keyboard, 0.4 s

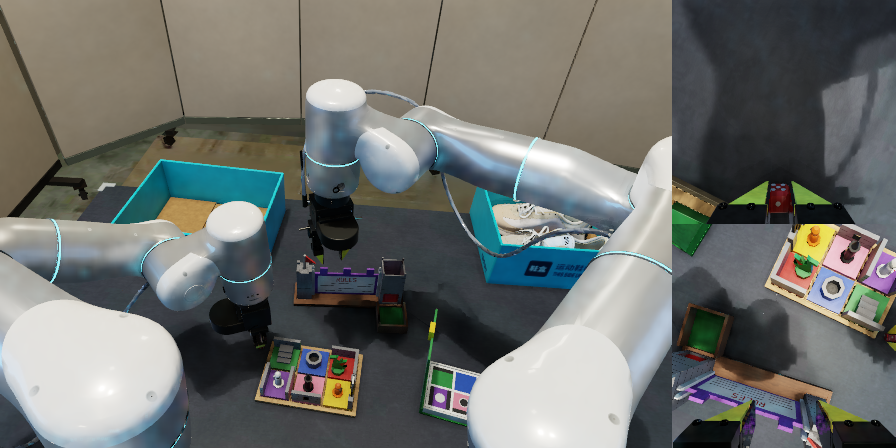R 12 708 700, 3 100 -1, -96 3 -29, 41. L -137 894 604, 0 100 0, -32 0 95, 13. Camera 911, 2 66 75, 100 -4 0

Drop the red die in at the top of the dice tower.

R> d42 r18 s43 i1 e29 l2 L> d4 r32 w2 x8
